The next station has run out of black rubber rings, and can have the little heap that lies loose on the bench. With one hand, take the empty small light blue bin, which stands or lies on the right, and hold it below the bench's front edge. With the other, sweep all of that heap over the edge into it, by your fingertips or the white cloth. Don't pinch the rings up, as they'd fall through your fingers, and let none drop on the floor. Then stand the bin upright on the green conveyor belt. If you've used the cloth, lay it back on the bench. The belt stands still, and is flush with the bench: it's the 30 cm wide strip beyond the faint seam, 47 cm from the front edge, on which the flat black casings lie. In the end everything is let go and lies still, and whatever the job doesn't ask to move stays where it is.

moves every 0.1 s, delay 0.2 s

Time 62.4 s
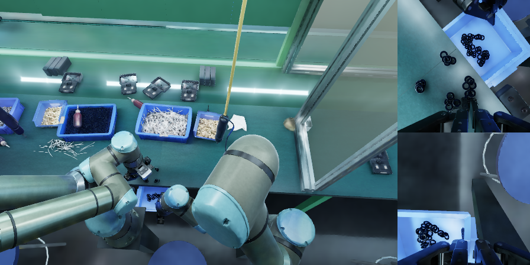C559 R455769308466594505495503400007 L437751341500600500432500426006

L508501494500514500500
L508501495500517500500
L507501495500516500500
L505501495500514500500
L505501495500515500500
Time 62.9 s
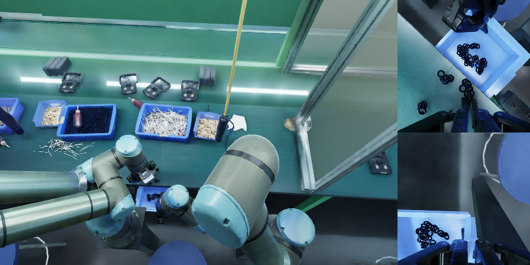C559 R455769308466594505495503400007 L441751338500600500421500439006

L506500494499517500500
L507500493499520500500
L506500490498513500500
L506500490498506500500
L504501489497500501500
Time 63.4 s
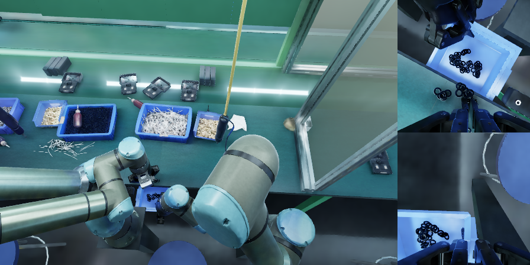C559 R455769308466594505495503400007 L444751336500600499407500462006

L503501490497500501500
L500495497499500500500
L498490504
L496486509503500500500
L496487509
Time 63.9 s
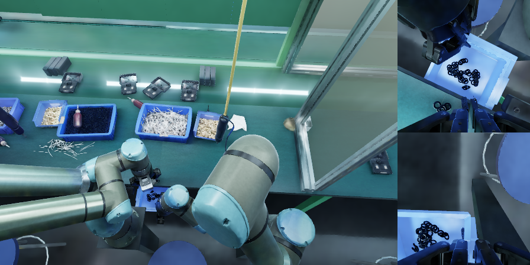C559 R455769308466594505495503400007 L445750333500600497407499462006

L497487509503500500500
L498492506
L499497502
hold
hold
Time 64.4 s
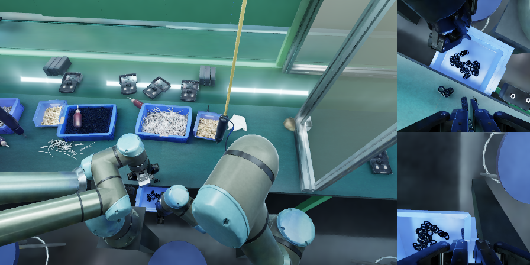C559 R455769308466594505495503400007 L444746336500600500407500462006

L501499501500501500500
L504498506500505500500
L508496514500510500500
L512496522500514500500
L514498528500517500500
L515501532500518500500
L513505534500518500500
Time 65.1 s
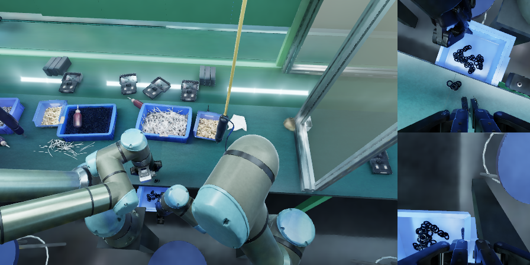C559 R455769308466594505495503400007 L448744343500600500403500477006

L511508532500516500500
L507509526500513500500
L505507517500509500500
L502503508500504500500
L501501502
